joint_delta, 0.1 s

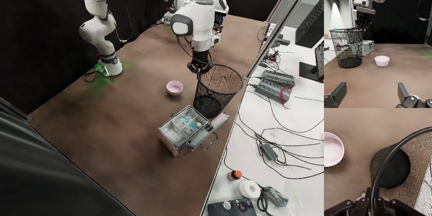R joints 0 21 3 -98 1 129 -105, 697 -492 249, 17 4 -98, 95 27 18, 9. L joints -6 32 -19 -109 -95 120 141, 564 74 220, 2 -98 -18, -100 -2 0, 88. Camera 824 -1099 768, -30 49 -82, 85 53 1

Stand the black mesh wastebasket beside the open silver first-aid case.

R500502500504500496501491 L500500500500500500500499
